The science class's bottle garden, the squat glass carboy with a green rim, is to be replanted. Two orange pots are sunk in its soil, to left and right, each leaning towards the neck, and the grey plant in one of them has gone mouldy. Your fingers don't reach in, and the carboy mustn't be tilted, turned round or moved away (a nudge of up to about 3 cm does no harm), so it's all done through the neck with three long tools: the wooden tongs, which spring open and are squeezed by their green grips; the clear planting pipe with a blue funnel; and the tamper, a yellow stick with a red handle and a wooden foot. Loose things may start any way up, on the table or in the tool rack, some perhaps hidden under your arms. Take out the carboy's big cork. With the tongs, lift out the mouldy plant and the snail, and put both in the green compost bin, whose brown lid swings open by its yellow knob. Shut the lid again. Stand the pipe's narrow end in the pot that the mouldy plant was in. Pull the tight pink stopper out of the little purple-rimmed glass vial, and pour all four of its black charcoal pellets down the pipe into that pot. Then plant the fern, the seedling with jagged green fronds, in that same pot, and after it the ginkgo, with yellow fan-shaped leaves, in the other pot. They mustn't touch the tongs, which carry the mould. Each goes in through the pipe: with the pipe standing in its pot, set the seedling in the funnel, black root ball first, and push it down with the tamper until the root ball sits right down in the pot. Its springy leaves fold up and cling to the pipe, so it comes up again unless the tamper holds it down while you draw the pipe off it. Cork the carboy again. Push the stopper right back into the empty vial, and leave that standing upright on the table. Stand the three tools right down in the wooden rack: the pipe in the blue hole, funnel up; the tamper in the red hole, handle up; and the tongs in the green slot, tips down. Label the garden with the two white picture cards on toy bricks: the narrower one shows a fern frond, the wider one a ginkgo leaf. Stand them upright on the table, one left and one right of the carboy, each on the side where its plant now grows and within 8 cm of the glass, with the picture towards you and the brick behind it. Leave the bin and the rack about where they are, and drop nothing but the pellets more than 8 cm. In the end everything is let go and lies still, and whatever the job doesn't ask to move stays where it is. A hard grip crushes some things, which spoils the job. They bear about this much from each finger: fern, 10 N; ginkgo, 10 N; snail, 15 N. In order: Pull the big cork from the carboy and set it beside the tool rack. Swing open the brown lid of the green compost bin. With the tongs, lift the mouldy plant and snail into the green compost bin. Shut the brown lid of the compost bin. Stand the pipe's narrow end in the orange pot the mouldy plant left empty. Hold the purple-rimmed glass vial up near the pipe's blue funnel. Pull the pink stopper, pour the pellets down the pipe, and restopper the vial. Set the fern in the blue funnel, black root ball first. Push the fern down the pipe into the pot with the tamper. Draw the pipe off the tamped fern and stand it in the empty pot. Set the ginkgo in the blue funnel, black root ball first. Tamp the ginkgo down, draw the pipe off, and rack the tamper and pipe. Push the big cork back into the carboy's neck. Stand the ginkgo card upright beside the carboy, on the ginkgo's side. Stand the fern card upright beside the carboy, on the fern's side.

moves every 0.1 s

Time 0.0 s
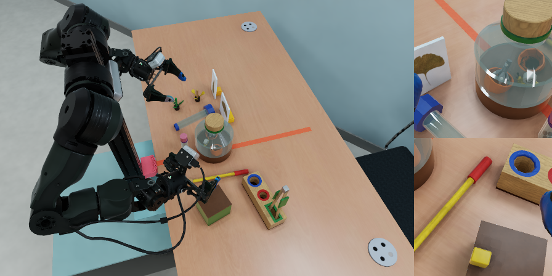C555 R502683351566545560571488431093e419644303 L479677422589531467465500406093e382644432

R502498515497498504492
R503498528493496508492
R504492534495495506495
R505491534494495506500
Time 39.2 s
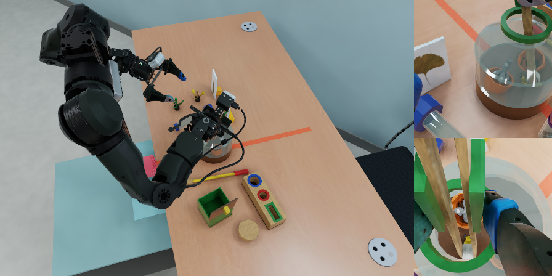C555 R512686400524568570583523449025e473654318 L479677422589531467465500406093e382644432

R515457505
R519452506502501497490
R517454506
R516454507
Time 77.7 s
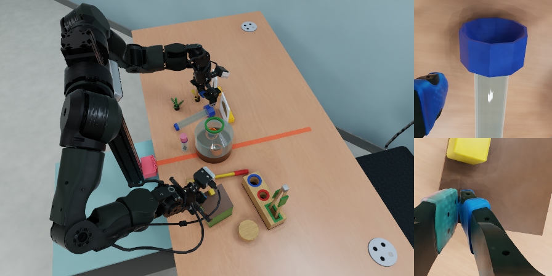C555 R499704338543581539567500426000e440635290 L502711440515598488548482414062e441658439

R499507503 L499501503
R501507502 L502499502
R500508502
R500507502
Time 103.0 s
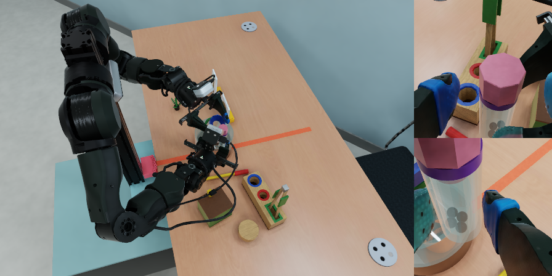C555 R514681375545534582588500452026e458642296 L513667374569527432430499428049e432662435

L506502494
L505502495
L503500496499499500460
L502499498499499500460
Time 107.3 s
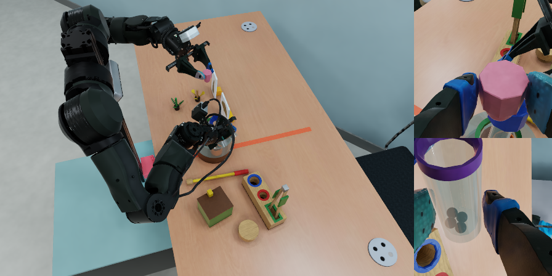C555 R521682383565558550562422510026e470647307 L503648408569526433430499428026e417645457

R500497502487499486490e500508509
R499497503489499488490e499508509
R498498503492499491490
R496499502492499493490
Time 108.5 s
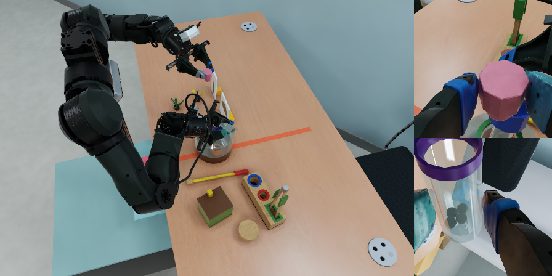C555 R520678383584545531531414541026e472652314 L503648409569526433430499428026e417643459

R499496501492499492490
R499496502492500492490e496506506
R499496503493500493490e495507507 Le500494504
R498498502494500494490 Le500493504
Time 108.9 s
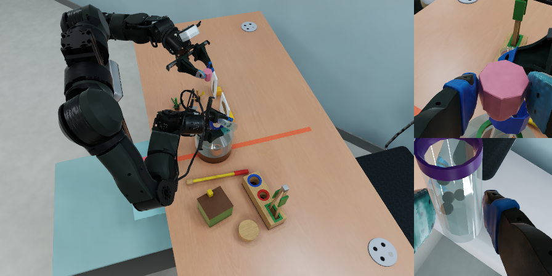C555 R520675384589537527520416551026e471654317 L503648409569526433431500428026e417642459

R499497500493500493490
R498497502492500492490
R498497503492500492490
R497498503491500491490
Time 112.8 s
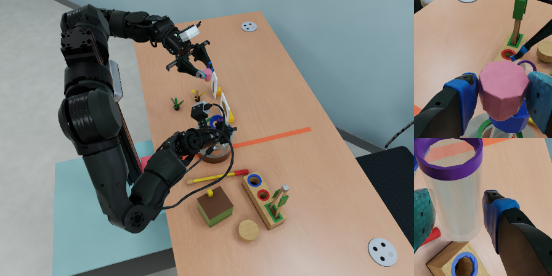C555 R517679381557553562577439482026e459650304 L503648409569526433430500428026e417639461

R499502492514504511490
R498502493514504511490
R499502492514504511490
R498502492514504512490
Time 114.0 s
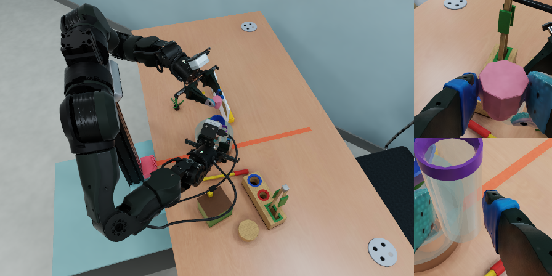C555 R515680376546537581588492453026e452648300 L510654386570526433431499428026e431654448

R498501496509503507490 L509508467
R499501497505501504490 L506505479
L505505483
L505506484
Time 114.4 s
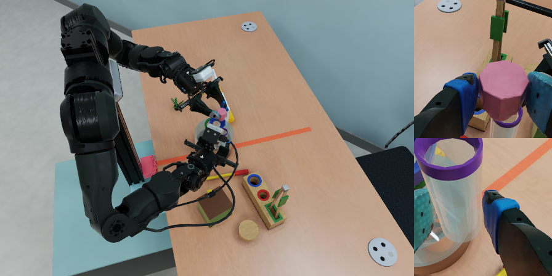C555 R514680375546535582588499452026e451648299 L513656377570526433431499428026e436657442

L503506482
L503503491
L502504495
L502506496
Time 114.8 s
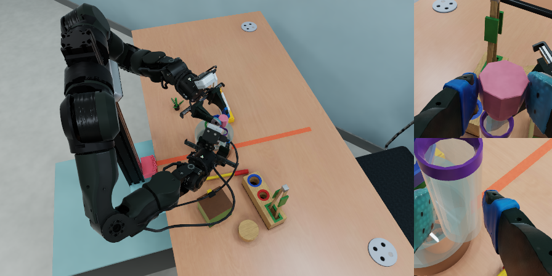C555 R514680375546534582588499452026e451648299 L514658374570526433431499428026e437659440

L500506496
L499506498
L500507498
L499510498
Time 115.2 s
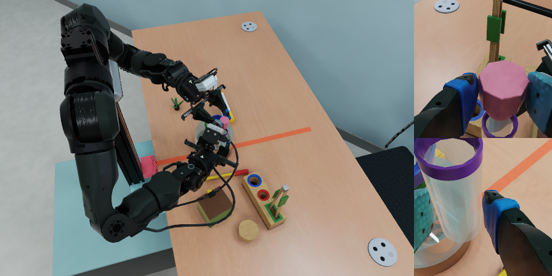C555 R514680375546534582588499452026e451648299 L515660374570525433431500427026e437659439

L498510498
L498508498
L499506498
L499503498
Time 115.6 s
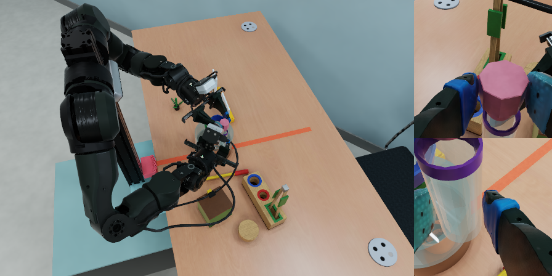C555 R514680375546534582588499452026e451648299 L515662374570526434431499427026e437659439

L498501498
L498501498
L498501498
L498501498
L499500498
hold
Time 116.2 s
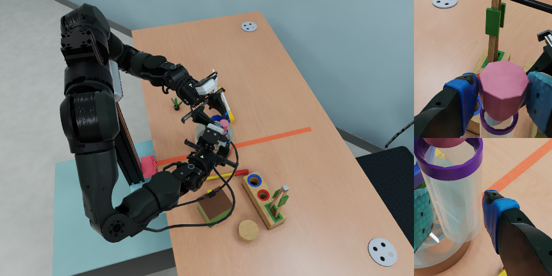C555 R514680375546534582588499452026e451648299 L514663373570526433431499428026e437659439

hold
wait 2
L500503501
L500507501
L500510501
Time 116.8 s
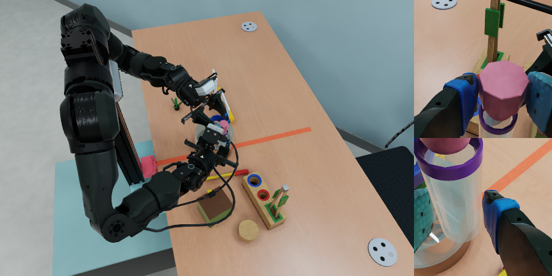C555 R514680375546534582588499452026e451648299 L514663373570525433431499428026e436660439

L500511501
L500507501
L500507501
L500507501
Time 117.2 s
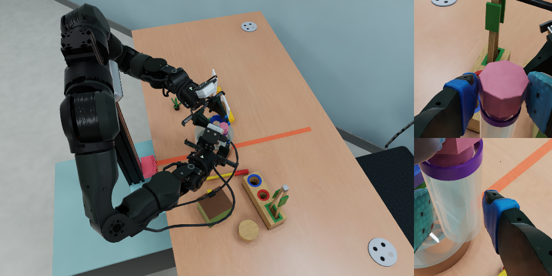C555 R514680375546534582588499452026e451648299 L514666373570525433431499428026e436660439

L499508501
L500509501
L500511501
L500512501
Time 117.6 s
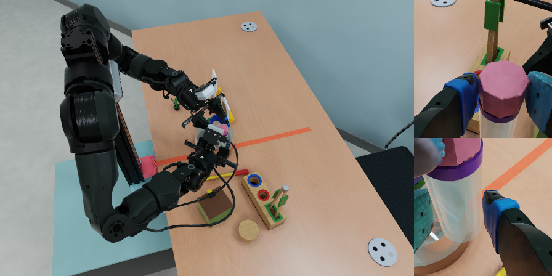C555 R514681375546535582587499451026e451648299 L514668373570524433431499428026e435660438

L500509502
L500507502
L500506502
L499506502
L499506502
L500505501
L500504501
R500498501 L500504501
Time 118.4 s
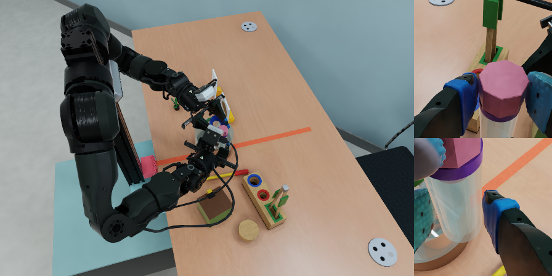C555 R514681374546536581587499451026e451648299 L514669373570524432430499428026e435660438

R499498501 L500503501
R499498501 L500503501
R500498501 L500502501
R500497502 L500502502
R500497501 L500502502
R500498501 L500502501
R500498501
R500498501 L500501501
R500498501 L500501501
R500498501 L500502501
L500502501
L500502501501500500520
L500502501501500500520
L500501501500500500516
R502507496497502501490 L498493495498502499500
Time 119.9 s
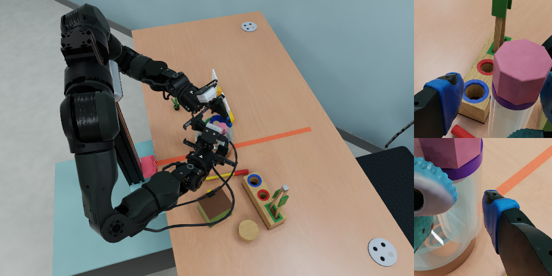C555 R513679376545533583588500453026e451648299 L515671375571527435432500426044e435660438

R502506496498502501490 L498493495498502499500
R502505497 L499494496
R501505497 L499495497
R501504498 L500496498
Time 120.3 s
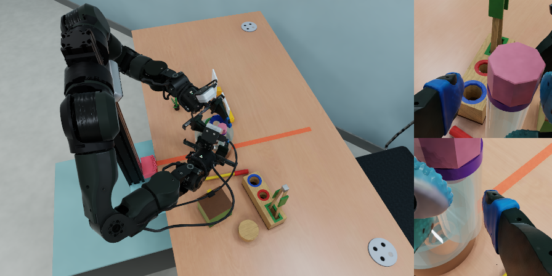C555 R514680375545534583588500452026e451648299 L514671374570527434431500427044e434660439

R501503498 L500497499
R500503499 L490494510
R500502499 L480490520
R499502499 L476491528
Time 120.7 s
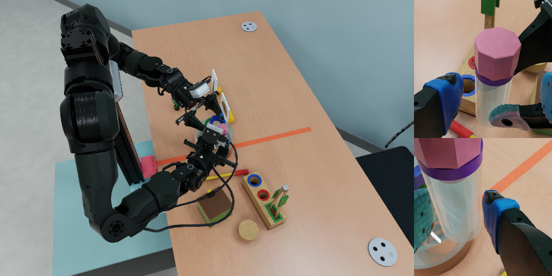C555 R514680375546534582588500452026e451648299 L510669376569527432430499429044e431659442

L486492519
R490510501493504502490 L488499519500497500500
R480519503486509504490 L485504524500496500500
R468516512490506505490 L483513532502494502500
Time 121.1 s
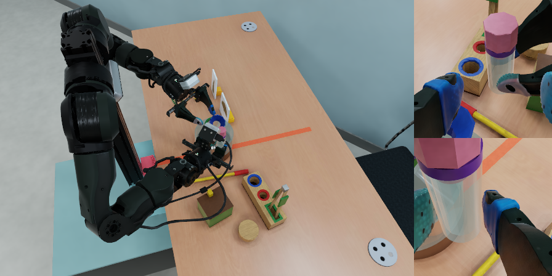C555 R511685375552544573583495444026e448649300 L502670386570527434432499427044e422654449

R464511518496501504490 L484515532502493502500
R466509517496501502490 L484516532502492502500
R476506512498501502490 L490510522502494502500
R474504515500499502490 L490510521502494502488
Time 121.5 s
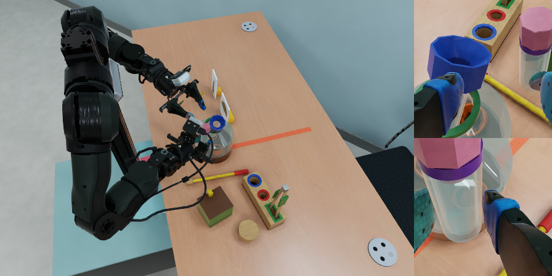C555 R501688379552550570582495443026e444651301 L496675394573532439437498423044e414649453

R472505516 L489511526502493501488
R462506521 L484518533503492503493
R471504515 L490512523502495502500
R474507515501498501490 L490513524502494502500
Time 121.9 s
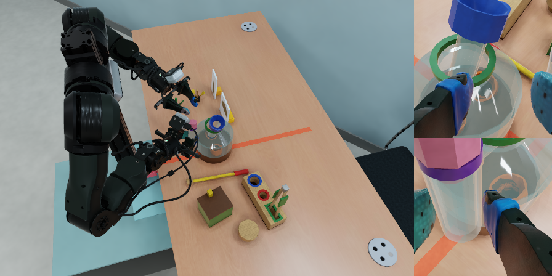C555 R491691385553550569582493443026e438653304 L490679403576534445442497418033e408642456

R473509517501497500490 L488513529502493501500e486486503
R465514521502497502490 L484520535504492503500
R475511513 L490513524503494502500
R484515510502498501490 L490513523503495502500
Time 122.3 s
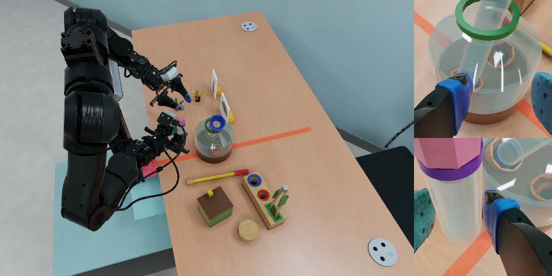C555 R481694391551548572583495445026e434655308 L484685412579537451448496414033e403637458

R489520510503497499490 L488513529503494501500
R486527511503497500490 L483519535504492503500
R491517508 L489513524503494502500
R497521507503497500490 L490512523503495502500
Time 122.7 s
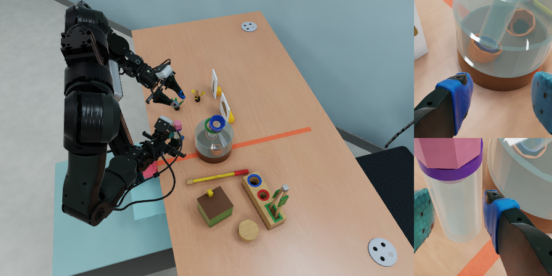C555 R478702394550544575584496446026e434657311 L479690421581540457455496411033e402633459

R502526508506496499490 L488513529503494501500
R503536506505496499490 L483518535504493503500
R501525504502497499490 L489513524503495502500
R501524503501498500490 L490512524503495501500
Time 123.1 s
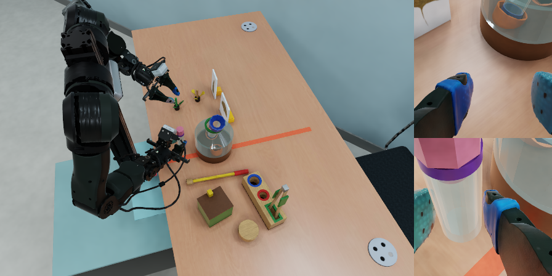C555 R480712396548540578586497449026e436660316 L474695429582544463460496408033e401630460

R501525504503498500490 L487513529503494501500
R500529504502498500490 L483517532504493503500
R499522502 L489512523503495502500
R499513502 L492509520503496501500
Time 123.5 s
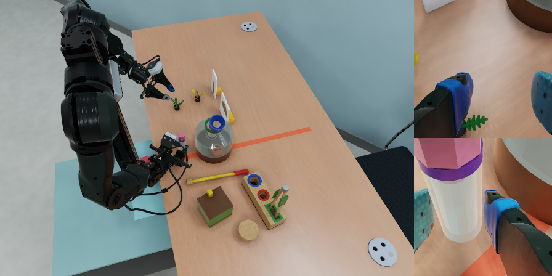C555 R481721397547536580587498450026e439663323 L468701438583547470468498405033e400629460

R499507502 L493507519502496501500
R499504502 L492508518502496501500
R498503502 L494506515502497500500
R498503502 L496505513502497500500
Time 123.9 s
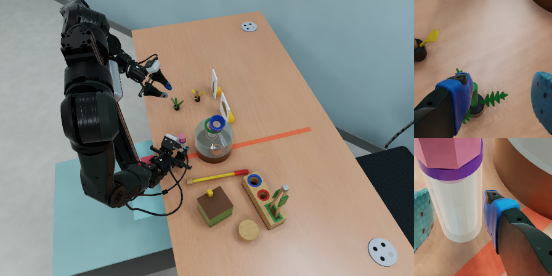C555 R481723397547536580587498450026e440664324 L465703444583549474471498404033e399629460

R498502503 L497504511
R498501502 L497503509
R498501502 L497503509502498500500
R498502502 L498503509502498500500
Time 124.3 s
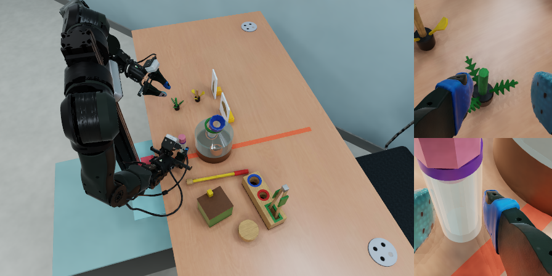C555 R481724397547536580587498450026e440664325 L463705446583550476473498404033e399630459

R498502503 L497503509
R498501503 L499502507
R498501502 L501500505
R498501501 L502499503
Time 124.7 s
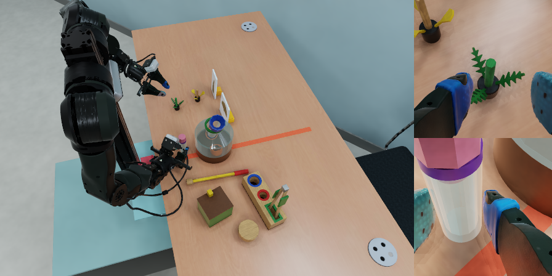C555 R481724397547536581587498450026e440664325 L463706448583550477474498403033e399630459

R497500501 L502499503
R497501501 L502499503
R498500501 L501499503
L501499503
L501500502
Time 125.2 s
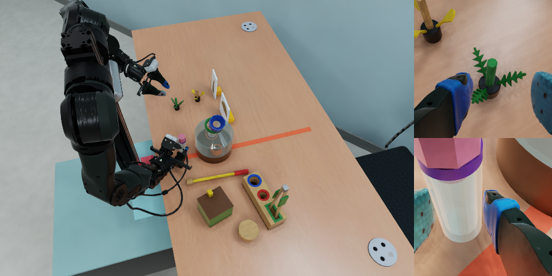C555 R481724397547536581587498450026e440664325 L462706448584550477474499403033e399630459

hold
hold
hold
hold
R500501500501500500520 L507507499500499500487
